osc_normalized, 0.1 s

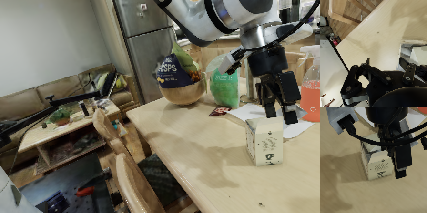R 598 -164 156, -22 -38 -90, 49 75 -44, 88. Camera 229 -387 416, 35 85 -39, 86 -46 -23

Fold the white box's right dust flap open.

[-0.008, -0.014, -0.013, 0.004, 0.005, -0.005, -1.00]
